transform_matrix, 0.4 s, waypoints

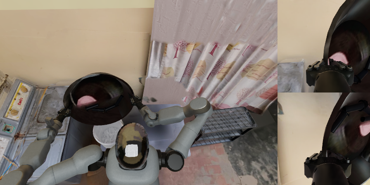R 521 56 519, 79 61 -6, -61 79 11, 13. L 415 496 505, 95 -21 -24, -19 -98 11, 12. Camera -176 -17 1560, 56 0 -83, 2 -100 2
right matrix: -0.112 -0.605 0.788 0.521 0.048 0.789 0.613 0.056 -0.993 0.107 -0.059 0.519; gripper: 0.013
left matrix: 0.254 -0.190 0.948 0.415 0.058 -0.976 -0.211 0.496 0.965 0.109 -0.237 0.505; gripper: 0.012

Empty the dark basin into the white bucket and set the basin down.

right matrix: -0.042 -0.609 0.792 0.500 0.064 0.790 0.610 0.048 -0.997 0.077 0.006 0.520; gripper: 0.000
left matrix: 0.183 -0.197 0.963 0.394 0.044 -0.977 -0.208 0.489 0.982 0.081 -0.170 0.507; gripper: 0.000
